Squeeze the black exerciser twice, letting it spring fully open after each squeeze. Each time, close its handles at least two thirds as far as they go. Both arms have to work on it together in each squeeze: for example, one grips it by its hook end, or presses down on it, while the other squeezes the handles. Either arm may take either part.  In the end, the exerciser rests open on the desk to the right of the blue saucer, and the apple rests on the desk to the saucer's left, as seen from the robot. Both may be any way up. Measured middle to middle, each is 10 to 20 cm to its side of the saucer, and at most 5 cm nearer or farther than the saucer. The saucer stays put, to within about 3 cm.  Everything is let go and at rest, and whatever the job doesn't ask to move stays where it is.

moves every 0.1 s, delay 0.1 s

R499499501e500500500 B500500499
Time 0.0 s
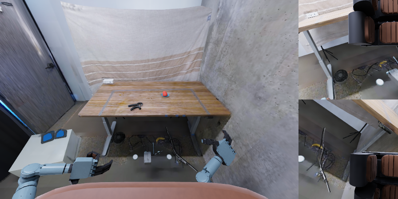C535 R609662352473571565404487475144e604629256 L408681328466548581594510534147e393633247 E500536

R497498505500498501500e501499501
R492497510501495502500e502499502
R487495514502493502500e501499504
R481493518501492503500e501498505
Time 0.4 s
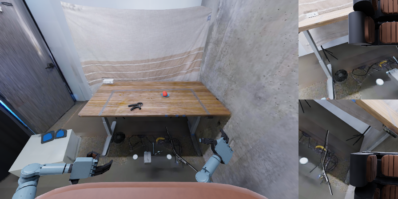C535 R605662355468570564406485469144e604629256 L408681328466548581594510534147e393633247 E500536

R476490522501490503500e501498506
R470487524503487504500e502498507
R465484525503485504500e503497507
R461481525502483503500e502497508
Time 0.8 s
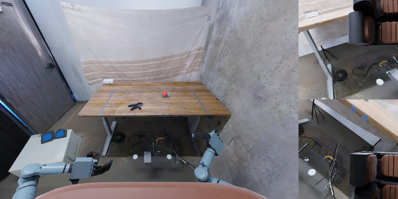C535 R591658365452566558415481451144e604628259 L408681328466548581594510534147e393633247 E500536

R456479524502482503500e503497508
R452476521503481502500e502496510
R448472518504479501500e503496510
R447471514503478500500e503495510
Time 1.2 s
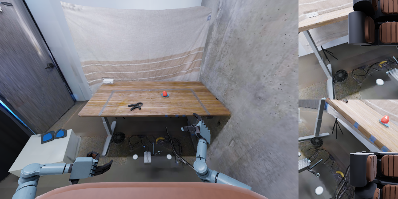C535 R569648374434561543434480427144e604626263 L408681328466548581594510534147e393633247 E500536

R445470509503477499500e503495511
R445469503504477498500e503494511
R444470497503477496500e503494512
R447472491503477494500e503494512
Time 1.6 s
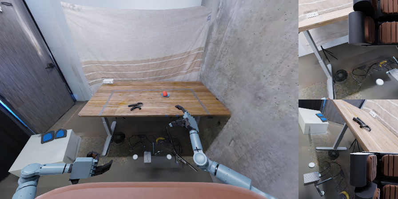C535 R543635377423561519465485408144e605624268 L408681328466548581594510534147e393633247 E500536

R449474486504476493500e503493512
R454478482504477491500e503493512
R459482479504479489500e502493512
R464486476503479488500e502493511
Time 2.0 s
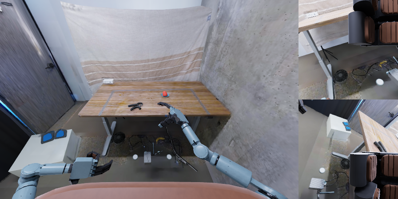C535 R520625369429570494499492400144e606621273 L408681328466548581594510534147e393633247 E500536

R470491474503480486500e503492511
R477495474504482485500e503492511
R483499474503483485500e503492511
R490503477503485484500e503492511
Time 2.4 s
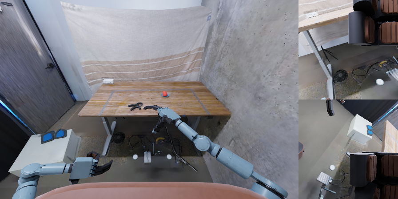C535 R507623356450584479528493404144e607618277 L408681328466548581594510534147e393633247 E500536

R496506479503487483500e503492510
R501508481502489484500e503492509
R508510486504490482500e503493510
R510509488503491484500e503493510
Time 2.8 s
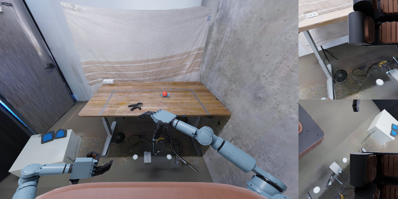C536 R502627344479594475545487412144e605616279 L406681326466548581594510534147e390634244 E500536

R514509492502493485500e503494509
R516509494502495485500e502494508
R517508495502496486500e502495507
R518507497502497487500e502495507
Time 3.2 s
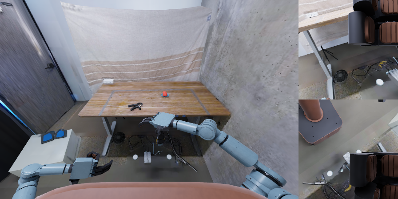C536 R508632339505597477550478416144e605613282 L406681326466548581594510534147e390634244 E500536

R518505499502498488500e503495506
R517504500501499490500e502496506
R515503501501500492500e502497504
R513502502501500493500e502498504
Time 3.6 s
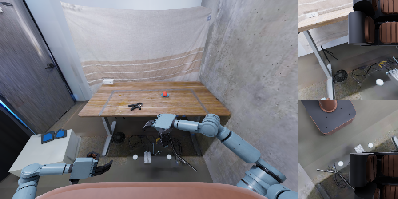C536 R515635338522595479548471418144e606611284 L406682326466548581594510534147e390634244 E500536

R509501502501500496500e502498503
R506500501e502500502
R504500501e501500501
R502500502
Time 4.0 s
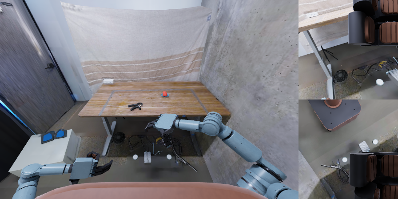C536 R518635338527594480547469417144e606610285 L406682326466548581594510534147e390634244 E500536

R502500502
R502499501
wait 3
L502500500500501501500e500500501
L507501502502504502500e501499502
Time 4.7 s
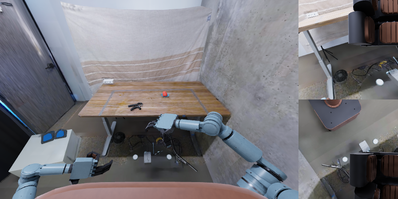C536 R518635339527594481547469417144e607610285 L406682326466548581594510533147e390634245 E500536

L515503503503508504500e503499505
L522504504504512507500e505499507
L529504506507516510500e506498509
L534504506509520511500e507498510
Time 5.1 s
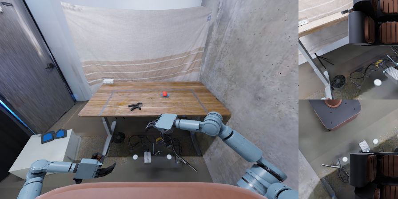C536 R518635339527594481547469417144e607610285 L413684327475540588597517520147e392633247 E500536

L539504505511524512500e507497512
L542504504513527514500e508497513
L544501504515530516500e509496514
L545499503518533517500e509495515
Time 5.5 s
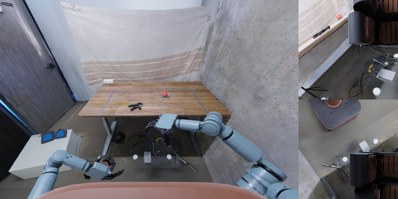C536 R518635339527594481547469417144e607610285 L431686329506521598592536487147e395632252 E500536

L545498501520536518500e509494515
L542497500521539519500e508493517
L538495500523542520500e508492518
L534494501524543521500e507491518
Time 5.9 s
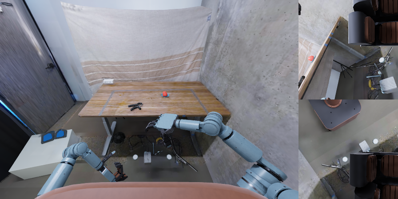C536 R518635339527594481547469417144e607610285 L449685329558500582560568458147e399629259 E500536

L529492502525543522500e506491518
L524490504526544523500e506490517
L520489505526544525500e505489517
L515486509526543526500e504488518
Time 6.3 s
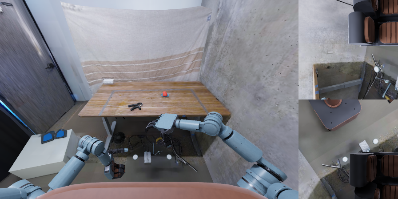C536 R518635339527594481547469417144e607610285 L461682330596507526501595469147e401626266 E500536

L510483512526542527500e503488517
L507478516527539527500e502488517
L507475518527537528500e502487517
L506472520526535529500e503487517
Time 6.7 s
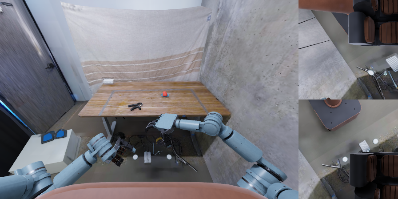C536 R518635339527594481547469417144e607610285 L465675335584549475456587523147e402621274 E500536

L505468520525531529500e502487516
L506465519525527527500e501487515
L507464518524524525500e500488513
L506466515521520523500e499489511
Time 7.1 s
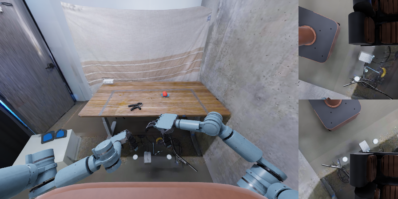C536 R518635339527594481547469417144e607610285 L467661343539588472448546572147e403615280 E500536

L507468511519517520500e499490510
L507471509517514516500e499491509
L505476506513510512500e499493507
L505482504510507509500e500495505
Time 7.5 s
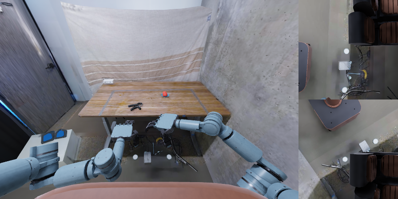C536 R518635339527594481547469417144e607610285 L470648348507599492460510591147e403612284 E500536

L503490502506504505500e501497503
L501496500e500499501
hold
hold
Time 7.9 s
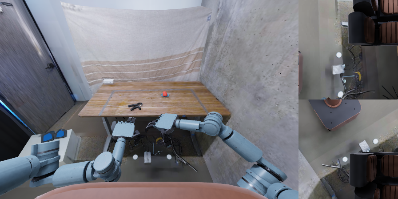C536 R518635339527594481547469417144e607610285 L471644349500600500464500593147e403610286 E500536

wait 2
B505499502
B510498504
B515497505
B518497505
B519497507
B519497507
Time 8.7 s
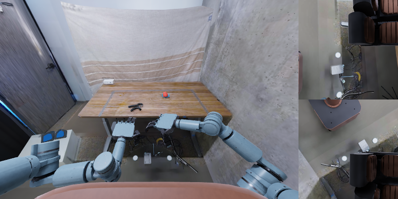C535 R519633342527594481547469417144e608608288 L472642351500600500464500593147e404608288 E500536

B518496507
B518496508
B518496508
B518496507
